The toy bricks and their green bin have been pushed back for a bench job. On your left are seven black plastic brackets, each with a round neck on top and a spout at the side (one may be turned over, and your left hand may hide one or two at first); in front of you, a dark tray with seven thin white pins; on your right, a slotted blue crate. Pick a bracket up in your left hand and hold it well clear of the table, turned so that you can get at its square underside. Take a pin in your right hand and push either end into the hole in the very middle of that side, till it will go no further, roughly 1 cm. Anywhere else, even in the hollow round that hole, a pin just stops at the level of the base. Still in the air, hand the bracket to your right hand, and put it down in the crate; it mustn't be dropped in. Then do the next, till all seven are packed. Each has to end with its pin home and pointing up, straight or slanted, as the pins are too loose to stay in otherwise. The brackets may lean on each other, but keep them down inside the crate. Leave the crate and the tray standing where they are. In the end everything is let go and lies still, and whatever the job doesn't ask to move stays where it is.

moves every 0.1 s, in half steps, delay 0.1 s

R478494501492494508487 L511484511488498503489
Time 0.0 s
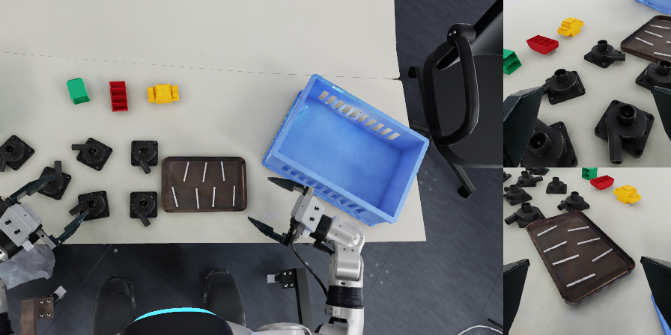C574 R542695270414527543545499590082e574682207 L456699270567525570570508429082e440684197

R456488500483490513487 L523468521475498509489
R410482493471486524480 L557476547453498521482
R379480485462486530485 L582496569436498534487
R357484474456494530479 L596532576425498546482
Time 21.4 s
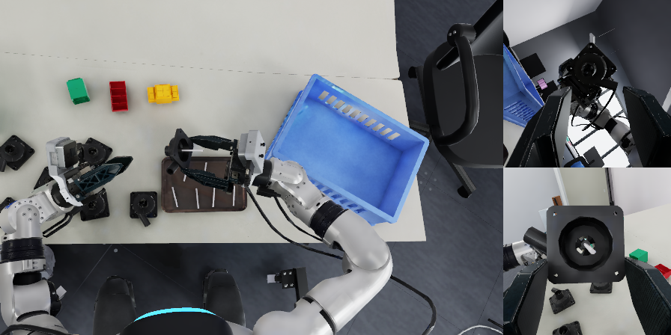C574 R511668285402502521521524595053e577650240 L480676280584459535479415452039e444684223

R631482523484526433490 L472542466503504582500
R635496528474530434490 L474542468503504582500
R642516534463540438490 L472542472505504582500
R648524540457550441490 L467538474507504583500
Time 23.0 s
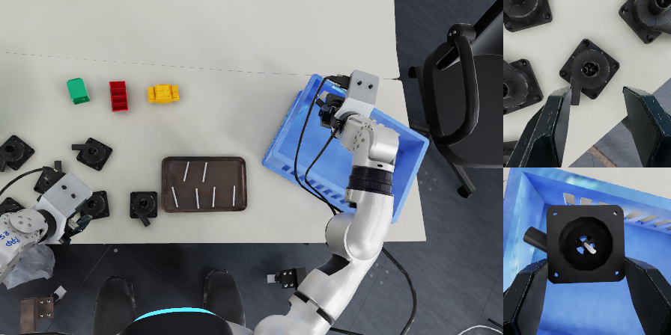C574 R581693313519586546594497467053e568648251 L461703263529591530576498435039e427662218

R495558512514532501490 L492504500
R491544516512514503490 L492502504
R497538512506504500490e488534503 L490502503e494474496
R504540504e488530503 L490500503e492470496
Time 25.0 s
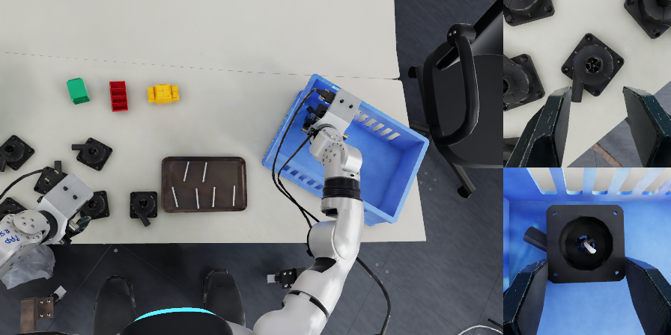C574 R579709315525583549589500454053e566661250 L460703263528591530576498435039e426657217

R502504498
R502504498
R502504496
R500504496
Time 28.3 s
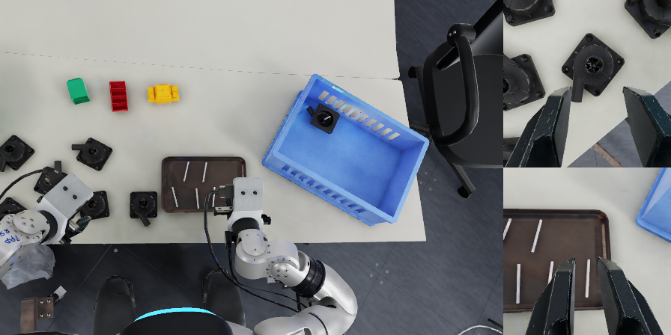C574 R532704273497573569600500504016e573682223 L460703263528591530576498435039e426657217

R507548454476514499500
R503530474486510499500e500502492
R503518484492506500500e504496498
R502508492
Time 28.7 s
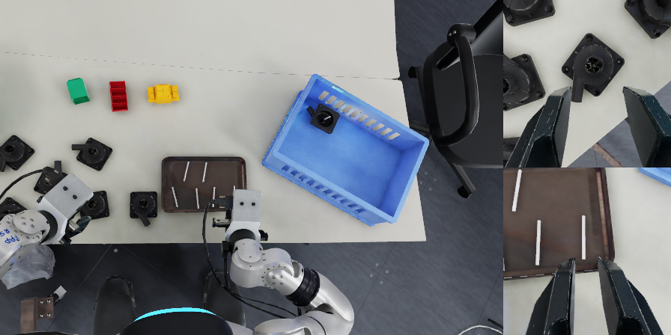C574 R533710268502579562600500498016e572683220 L460703263528591530576498435039e426657217

R500504494
R500504496
R500504494
R500504494
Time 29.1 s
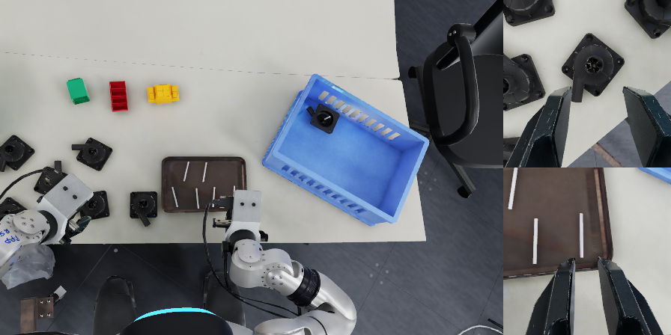C574 R533710267502579561600500498016e573683221 L460703263528591530576498435039e426657217

R500502496
hold
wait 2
R499512512 L504514508
R499522524 L509528515
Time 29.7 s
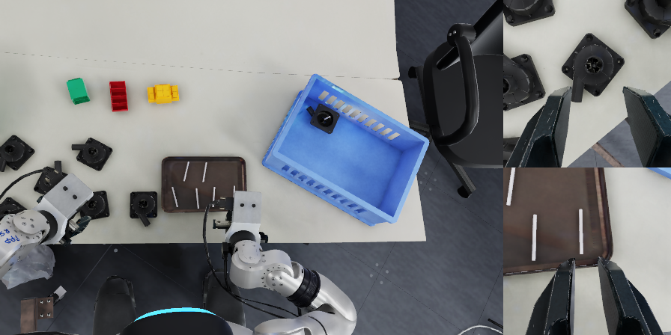C574 R533711267502579561600500497016e573683220 L461703263528591530576498435039e426657218

R500528530 L511536517
R500528530 L507536514
R501526520 L505532514
R501526512 L505530512
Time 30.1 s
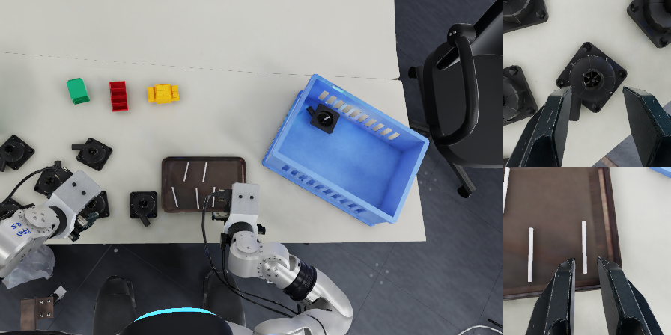C574 R533716272502579561600500497016e571684221 L463709266529591530576497436039e428662220

R502520506 L506524508
R502516502 L504516506
R502508500 L502508504
R500508496 L502504504
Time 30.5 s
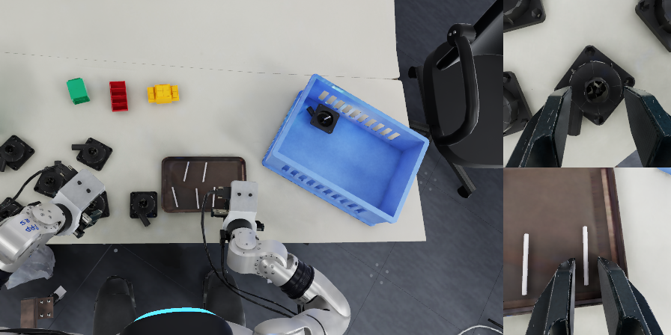C574 R532717273502578562600500497016e571684221 L463713267528591530577497436039e429664221

R500508496 L504502502
R502508496
R502508496 L504500500
R500508496
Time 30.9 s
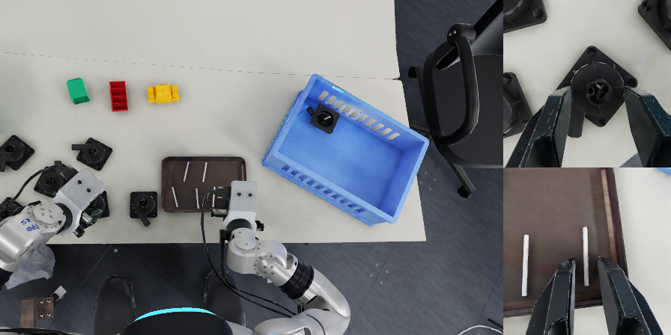C574 R532717273502578562600500497016e571684221 L464713267528591530577497436039e429664221

R502508496
R502506496
R500506496
R500508496
R502508496
R500506496
R500506496
R500506496496500500484 L500500500500498500461
R500506496496500500484 L500500500500498500461
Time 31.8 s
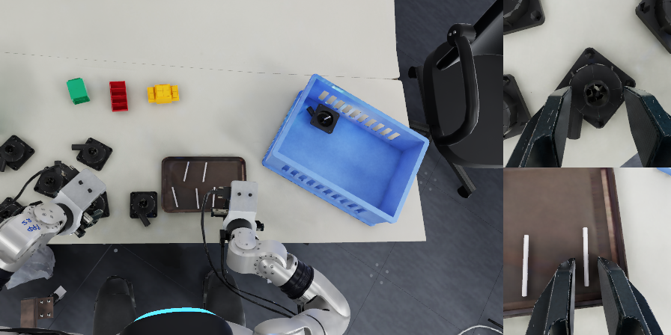C574 R533717273503578562600499496005e571684221 L464713267528591530576498436025e429664221

R496508494 L502498500500500500475
R496506494 L500500500500500500484
R496506494 L500500500500500500484
R496506494 L502500500500500500484
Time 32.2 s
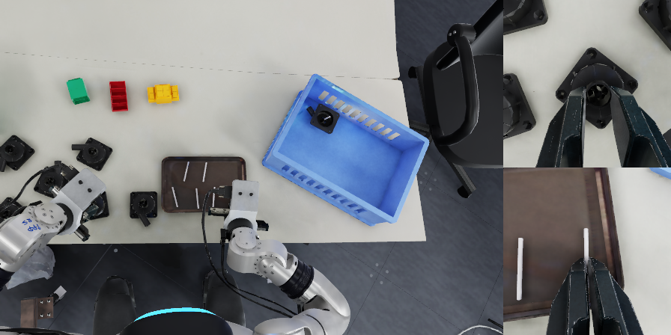C574 R533717273503578562600499496001e571684221 L464713268527591530577499436017e429665221

R496506494
R494506494
R496502500
R496498506
R496486506 L500482500
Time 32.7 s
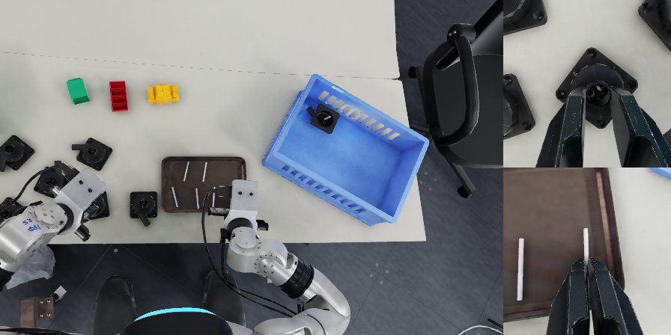C574 R533717274503579562600500496001e571684222 L464713268527591530577499436017e429664222

R498476504 L500464500
R499460514512492493500 L508446504497498482490
R497450522525484483500 L514438507496496464490
R492446530542472468500 L521442513495494448490
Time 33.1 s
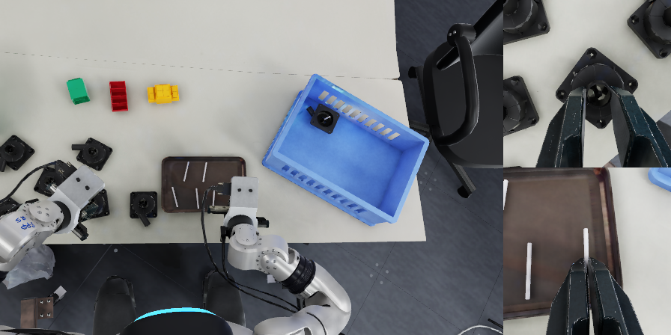C574 R533714275502578563600497499001e571683224 L465707268532590529577494436017e429662222

R488444533553466457500 L531446520495492442490
R486444531557462451500 L533452522496492438490
R484442529559460449500 L531452524496492438490
R482440527559462447500 L529456522496494438490
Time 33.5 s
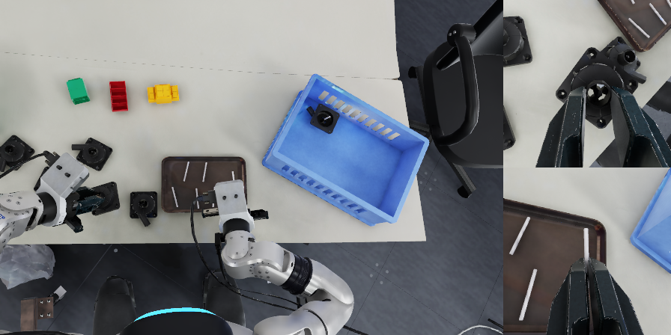C574 R531705280503553585593466517001e572681228 L470697270563573527570461441017e428661220

R479436525559462445500 L529454522496494438490
R477434521559464445500 L527458522496494438490
R477434517559464445500 L527456522496494438490
R475434515557466445500 L525458519496492438490
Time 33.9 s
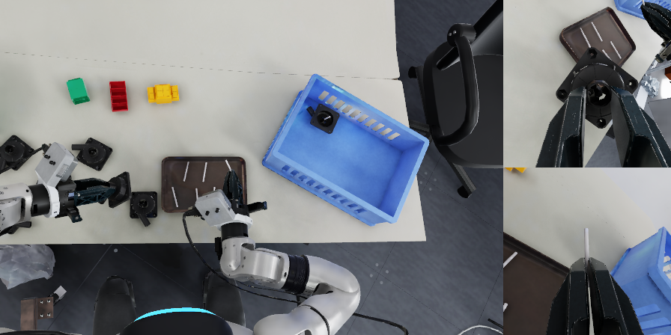C574 R528695284495521598571432519001e573677232 L476690274585545527552435444017e430666221

R473434511557466445500e507468524 L523458519495492440490
R472436506557466445500e507466524 L523456519497494438490
R470434504559466445500 L521456521497494438490
R468436502559466443500 L521456521496494438490
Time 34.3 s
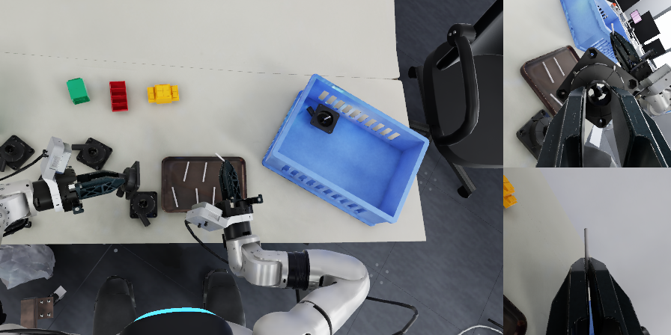C574 R524686286478496598545411506001e574671236 L480685277594516529530420448017e432671222

R468440500557468443500 L521456519495496440490
R466444496557470443500 L521456519495496440490
R464446494557472443500 L519456521497496438490
R460450492557474441500 L519456521497496438490
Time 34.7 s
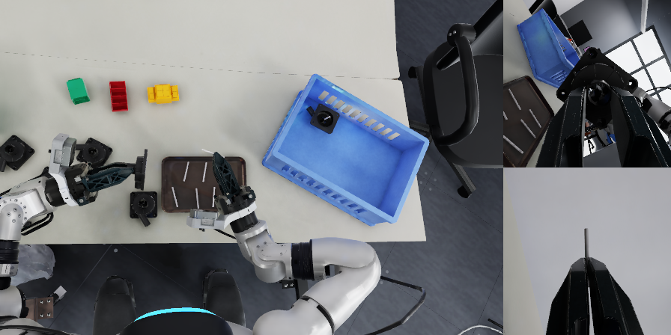C574 R517674287451474583509403476001e574661242 L486677280592478532495412452017e439679225

R460450492559476441500 L517458521497496438490
R457454490559478443500 L513464517497496450490
R455460487561480443500 L509472513498496460490
R459472488553484451500 L506478506499498474490
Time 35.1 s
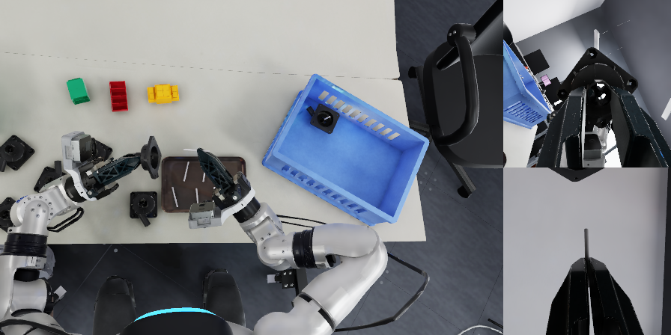C574 R509666286430470564483419443001e572652247 L489672284580451536469417454017e445684226

R463482490546488459500e483474515 L504484504501500484490
R466496496530494474500e483494515 L502490502500500492490
R464498496519496487500 L502494500e516510501
R476494501510498497500 L502494498e514508501
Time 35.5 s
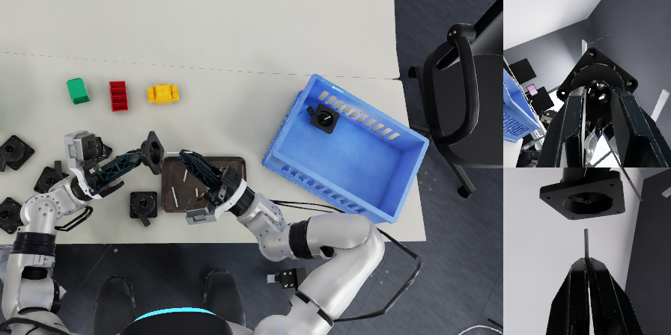C574 R504666284421474555473434430001e569649250 L489670284576446537464419454017e447685227

R490488503510500499500
R498484504508500500500
R498484502508498500500 L506500496
R498484502506498502500
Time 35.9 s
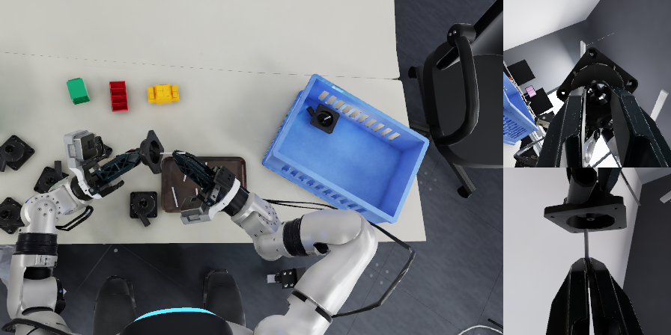C574 R502667284421474555472435429001e567650251 L489670284576446536464419453017e448686227

R496484500506498502500
R498488500
R498492500
R498494500
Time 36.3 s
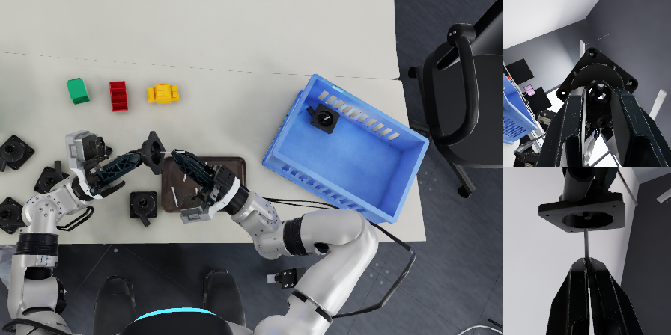C574 R501665284420473554473437428001e567649252 L489670284575445536464419454017e449686227

R500496500
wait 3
R498504500
R496508498
R492510500
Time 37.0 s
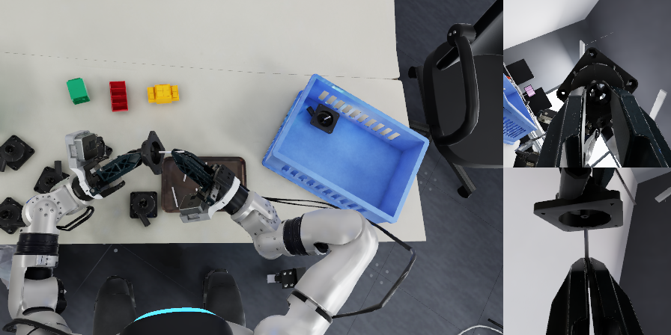C574 R501665284420472553473437427001e566650252 L489670284576445536464419454017e449686227

R490510499
R494508502
R498506500
R500506500
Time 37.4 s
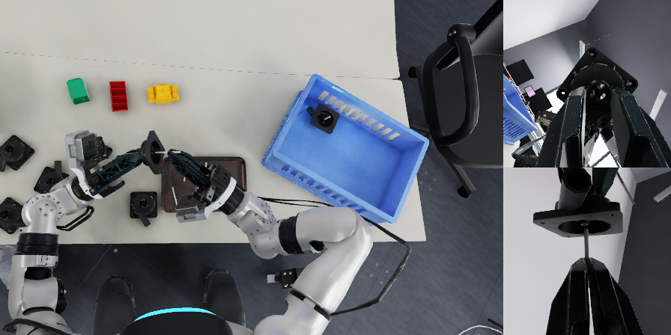C574 R500665284420471553473438427001e565651253 L489670284575445536464419453017e449686227

R500506500
R500506500
R500506500
R498506498
R498504498
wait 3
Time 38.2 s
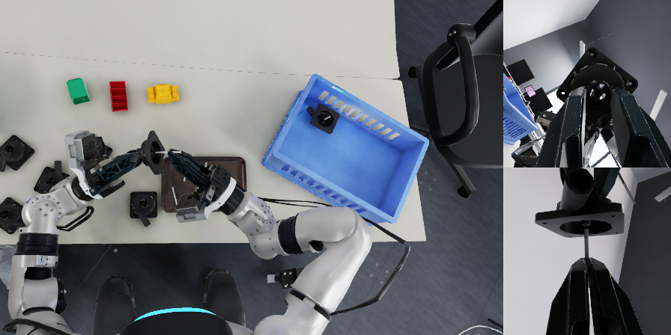C574 R500666284421472554473437427001e565651253 L489670284576446536464419454017e449686227

R500502498
R502502498
R500504498
R498506496
R498504498
R498504498
R498504498
R498504498
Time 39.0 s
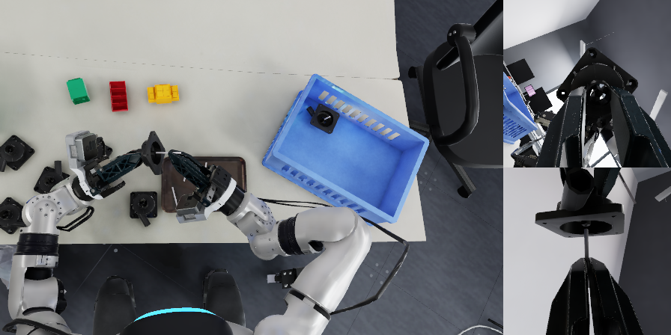C574 R500666284421471554473438427001e565651253 L489670284576446536464419454017e449686227

R498504498
R498504498
R498504498
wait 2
R502502498
R504502498
R504498498
R502500500
hold
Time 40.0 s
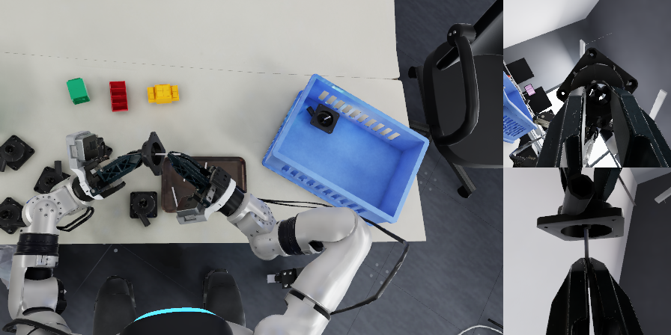C574 R500667284420472553473437427001e565651253 L489670284576446536464419454017e449686227

hold
hold
hold
R496500502
R492500502
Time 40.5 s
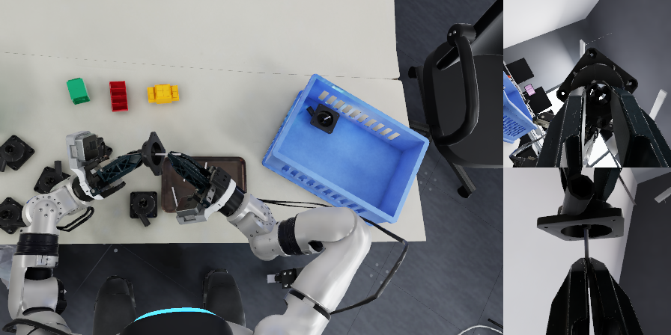C574 R500667284420472554473437427001e565652253 L489670284576446536464419454017e449686227

R488500501
R486500501
R488500501
R494498502
